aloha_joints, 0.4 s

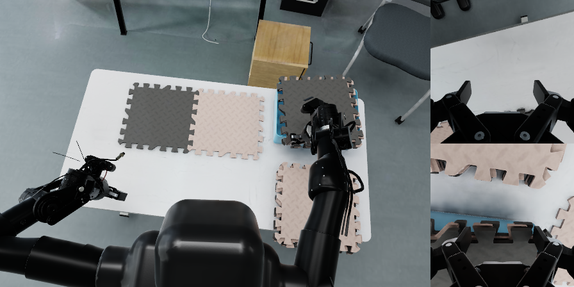R joints 89 -13 -68 23 -41 59 30, 487 -311 117, 8 1 -100, -14 99 -1, 85. L joints -46 83 -19 -120 63 -45 28, 239 351 124, 17 -5 -99, 25 97 -1, 88. Camera 31 -15 1219, 36 2 -93, 11 -99 2
[-0.795, 1.445, -0.326, -2.099, 1.107, -0.786, 0.497, 1.00, 1.545, -0.221, -1.189, 0.402, -0.708, 1.032, 0.521, 0.97]

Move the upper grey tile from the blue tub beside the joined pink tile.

[-0.795, 1.445, -0.326, -2.099, 1.107, -0.786, 0.497, 1.00, 1.523, -0.213, -1.188, 0.365, -0.716, 1.039, 0.544, 0.68]
